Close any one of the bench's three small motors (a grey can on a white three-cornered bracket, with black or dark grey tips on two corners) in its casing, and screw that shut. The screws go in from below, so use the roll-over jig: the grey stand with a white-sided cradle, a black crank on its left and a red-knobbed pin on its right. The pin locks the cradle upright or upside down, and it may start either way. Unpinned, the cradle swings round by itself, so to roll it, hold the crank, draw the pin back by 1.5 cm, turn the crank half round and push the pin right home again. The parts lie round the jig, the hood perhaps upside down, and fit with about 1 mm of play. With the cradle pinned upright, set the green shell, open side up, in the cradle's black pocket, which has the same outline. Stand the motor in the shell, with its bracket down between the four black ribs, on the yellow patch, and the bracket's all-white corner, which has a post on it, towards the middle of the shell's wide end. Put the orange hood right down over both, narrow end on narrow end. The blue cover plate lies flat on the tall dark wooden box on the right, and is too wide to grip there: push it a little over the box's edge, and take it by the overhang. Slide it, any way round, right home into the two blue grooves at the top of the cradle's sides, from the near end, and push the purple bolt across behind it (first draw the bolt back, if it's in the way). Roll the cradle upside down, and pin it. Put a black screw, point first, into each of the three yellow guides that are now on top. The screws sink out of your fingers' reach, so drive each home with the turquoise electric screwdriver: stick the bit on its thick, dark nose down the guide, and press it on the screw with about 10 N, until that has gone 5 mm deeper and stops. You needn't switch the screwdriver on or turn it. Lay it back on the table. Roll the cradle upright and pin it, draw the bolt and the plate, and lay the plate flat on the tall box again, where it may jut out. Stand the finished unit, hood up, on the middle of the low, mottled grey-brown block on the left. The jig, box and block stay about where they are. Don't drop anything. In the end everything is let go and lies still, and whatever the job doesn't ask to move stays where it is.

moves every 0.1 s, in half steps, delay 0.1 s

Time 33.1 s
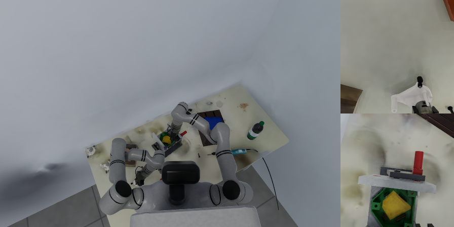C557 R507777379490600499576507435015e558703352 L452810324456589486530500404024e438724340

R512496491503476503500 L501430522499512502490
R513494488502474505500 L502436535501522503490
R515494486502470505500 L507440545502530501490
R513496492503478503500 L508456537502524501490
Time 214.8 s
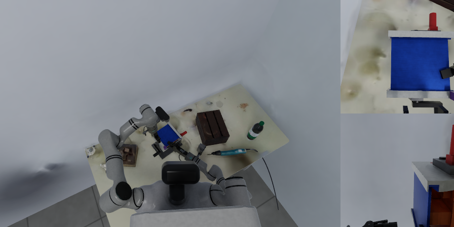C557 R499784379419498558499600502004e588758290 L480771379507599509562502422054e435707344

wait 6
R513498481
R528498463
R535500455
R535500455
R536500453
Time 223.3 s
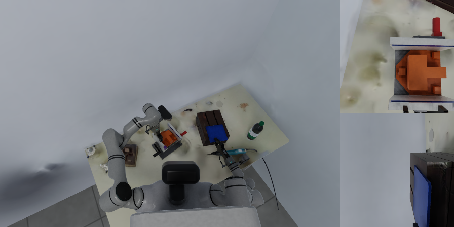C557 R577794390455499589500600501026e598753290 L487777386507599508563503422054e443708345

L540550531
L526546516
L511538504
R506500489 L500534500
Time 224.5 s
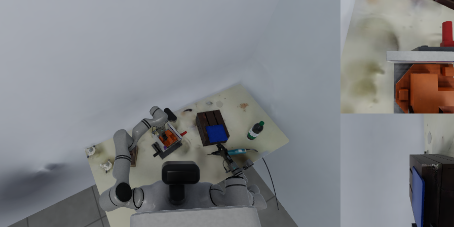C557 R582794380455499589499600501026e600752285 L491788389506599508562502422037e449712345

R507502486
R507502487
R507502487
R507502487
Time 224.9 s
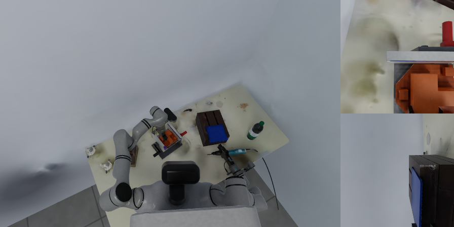C557 R584794378455499589499600501026e600752284 L491788389506599508562502422037e449712345

R505502491
R504502495
hold
hold
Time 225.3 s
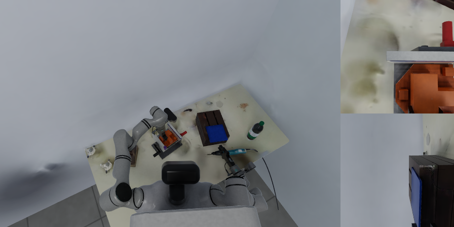C557 R584795377455499589500600501026e600752284 L491788389506600508562502422037e449711346

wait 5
L500484500
L500468500
L502454501
L502450501
L502442501
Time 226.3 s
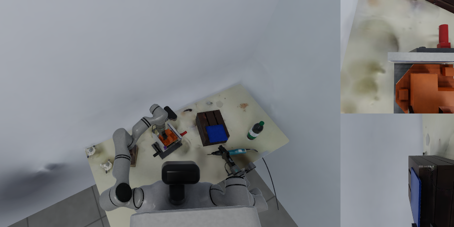C557 R584795377455499589500600501026e600752283 L491782389506600508562502422037e449708346

L504434501
L504422501
L502414501
L477430494
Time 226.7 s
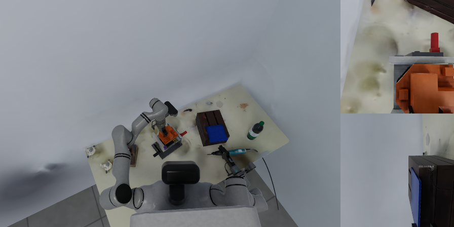C557 R584795377455499589500600501026e600752283 L491767389506600508562502422037e448701347

L452450485
L445468482
L440486483
L435502479
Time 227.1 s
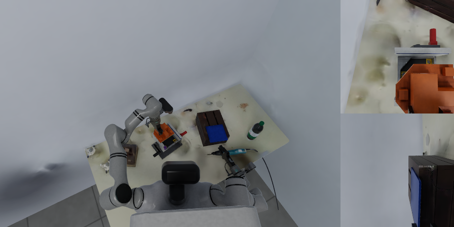C557 R584795377455499589500600501026e600752283 L482760385506599508561503421037e441699346

L426508476
L450504484498498499490
L452510485
L445518481
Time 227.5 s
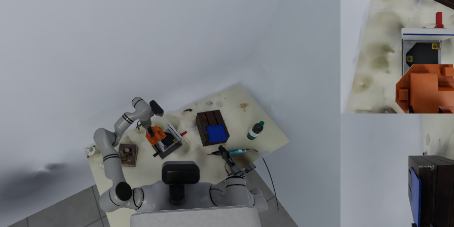C557 R584795377455499589500600501026e600752283 L470762382506600508562502421037e429702343

L431524478
L452514485e451502476
L454516486e454500475
L445522482
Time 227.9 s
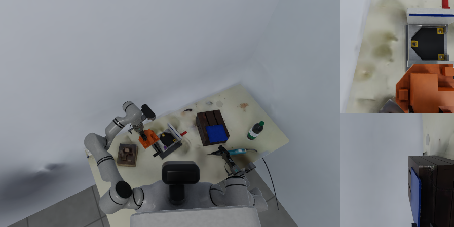C557 R584795377455499589500600501026e600752283 L460767378507599508562502421037e419704338

L431530478498498499490
L456520486
L456522486
L450528484
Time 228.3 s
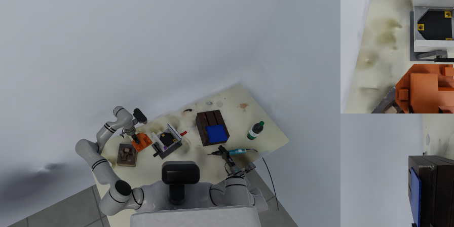C557 R584795377455499589500600501026e600752283 L450772375507599507562501421037e411707331

L436534477
L456522486
L460528488
L455538488
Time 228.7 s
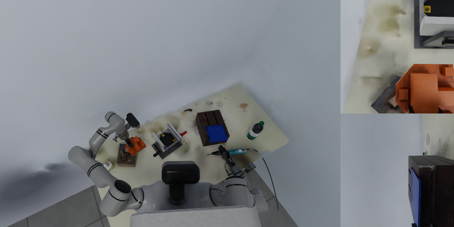C557 R584795377455499589500600501026e600752283 L440778371507599507562501421037e405711324

L443546482
L460530488
L468532489498498499490
L471538492
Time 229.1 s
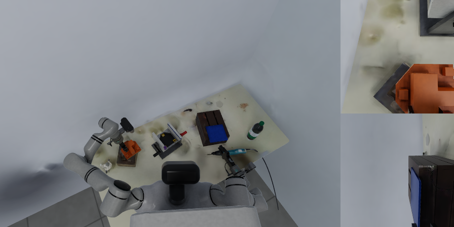C557 R584795377455499589500600501026e600752283 L431786369507600507562501421037e401714318

L471540487
L478532490
L485520495
L492518497
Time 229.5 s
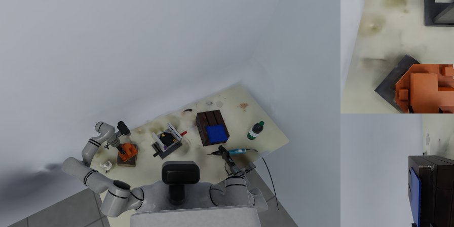C557 R584795377455499589500600501026e600752283 L426793367507600506562500422037e399717314

L500518500
L501518498
L500516500
L500514500
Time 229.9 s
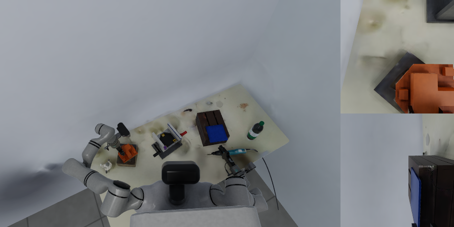C557 R584795377455499589500600501026e600752283 L426796367507600506562500422037e399719314

L500512500
L500512500
L500512500
L502506501
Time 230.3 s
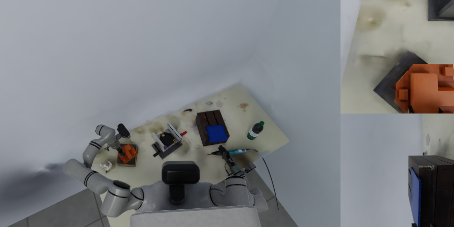C557 R584795377455499589500600501026e600752283 L426799366507600506562500422037e400720313

hold
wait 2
L502504501
L502510501
L500512500
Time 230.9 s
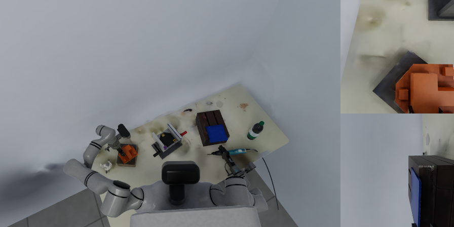C557 R584795377455499589500600501026e600752283 L426800367507600506562500422037e400721313

L498510499
L500510500
L500510500
L501510498
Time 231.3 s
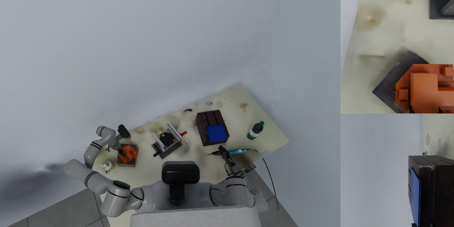C557 R584795377455499589500600501026e600752283 L426802367507600506562500422037e400721313

L500500500
hold
L500498500
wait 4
L501500498500500500520
L501500498500500500520
L498500499500500500518
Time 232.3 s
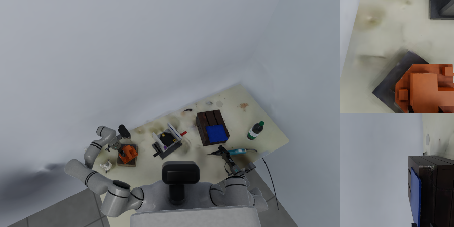C557 R584795377455499589500600501026e600752283 L426802367507600506562500422054e400721313

L498500499500500500505
hold
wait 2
L500460500
L500420500
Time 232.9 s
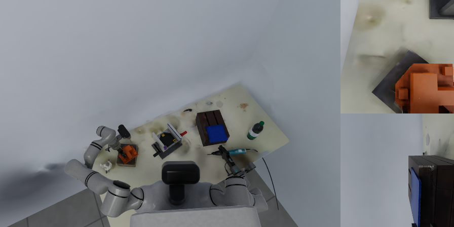C557 R584795377455499589500600501026e600752283 L426797366508600506562500422056e400718314

L498402506
L497402501
L499442502
L497482501
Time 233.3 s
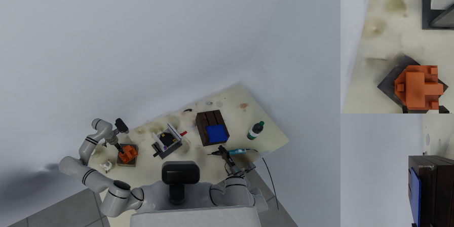C557 R584795377455499589500600501026e600752283 L426782367507600507562501422056e398712315

hold
hold
hold
hold
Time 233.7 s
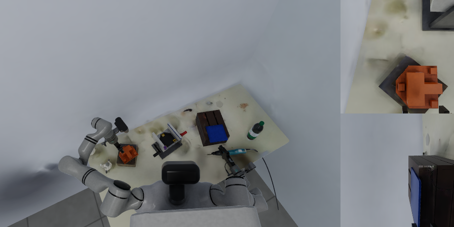C557 R584795377455499589500600501026e600752283 L426782367507600506562500422056e398711315

hold
hold
hold
hold
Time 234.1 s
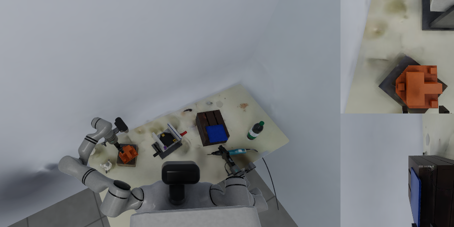C557 R584795377455499589500600501026e600752283 L426782367507600506562500422056e398711315

hold
hold
hold
hold
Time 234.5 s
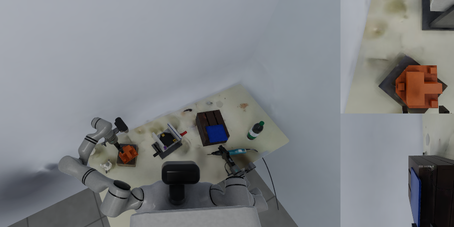C557 R584795377455499589500600501026e600752283 L426782367507600506562500422056e398711315

done
